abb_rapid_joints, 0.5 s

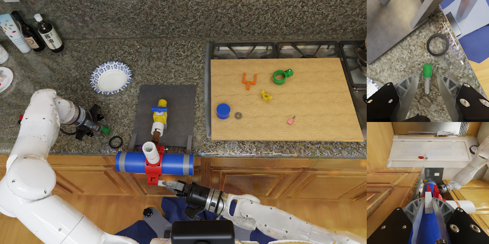R joints 99 37 -152 -125 -60 -5 -11, 277 126 63, 34 94 1, -1 0 100, 14. L joints 140 45 -104 -64 -33 -40 -47, 525 398 30, 21 -23 -95, -82 49 -29, 39. Camera -12 0 1031, 49 6 -87, 0 -100 -7
T_ROB_R: MoveAbsJ [99.4,37.1,-151.9,-124.9,-59.7,-5.5,-10.6], vmax, fine, tool0;
T_ROB_R: g_MoveTo 13.7;
T_ROB_L: MoveAbsJ [139.8,44.9,-103.6,-64.0,-33.5,-40.4,-47.1], vmax, fine, tool0;
T_ROB_L: g_MoveTo 38.9;

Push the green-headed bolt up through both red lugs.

T_ROB_R: g_MoveTo 0.0;
T_ROB_L: MoveAbsJ [141.2,45.0,-104.2,-64.1,-32.8,-39.8,-45.7], vmax, fine, tool0;
T_ROB_L: g_MoveTo 39.4;
